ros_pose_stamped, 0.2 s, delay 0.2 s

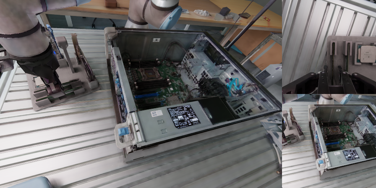R 397 -365 38, 0 0 -100, -95 -30 0, 26. Camera 678 -231 396, -52 30 -80, 26 95 18
pose: {position: {x: 0.3972, y: -0.3651, z: 0.0376}, orientation: {x: 0.807, y: -0.591, z: -0.002, w: 0.000}}
gripper: {position: 0.0255}

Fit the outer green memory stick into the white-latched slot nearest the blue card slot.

pose: {position: {x: 0.3958, y: -0.3655, z: 0.0345}, orientation: {x: 0.807, y: -0.590, z: -0.002, w: 0.000}}
gripper: {position: 0.0261}
